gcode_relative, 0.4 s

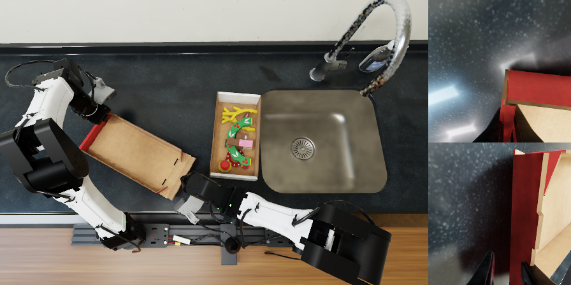R 164 92 38, 32 61 -72, 33 64 69, 22. L 383 397 32, 0 3 -100, -47 -88 -2, 8. Camera 90 1 780, 26 1 -96, 0 -100 -1

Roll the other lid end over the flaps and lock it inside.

T1 G91 G1 X8.5 Y16.4 Z4.7 A2.8 B-1.4 C0.1 S30.2
T2 G91 G1 X-0.1 Y0.3 Z0.0 A0.0 B0.0 C0.0 S0.0
